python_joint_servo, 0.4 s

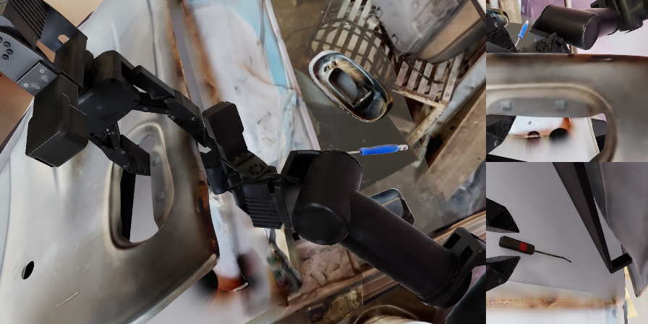R joints -21 -23 43 -111 -56 43 -35, 494 30 149, 70 39 -60, 39 -91 -13, 29. L joints -93 43 -92 -89 26 -40 -76, 379 37 361, -31 -50 -81, -21 86 -46, 71. Camera 156 -4 889, 35 -7 -94, -19 -98 0
right.servo_j([-0.366, -0.409, 0.750, -1.931, -0.980, 0.742, -0.617])
right.gripper.move(0.029)
left.servo_j([-1.623, 0.750, -1.600, -1.557, 0.447, -0.691, -1.334])
left.gripper.move(0.071)

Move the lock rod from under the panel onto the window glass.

right.servo_j([-0.409, -0.356, 0.781, -1.804, -0.929, 0.699, -0.559])
left.gripper.move(0.029)
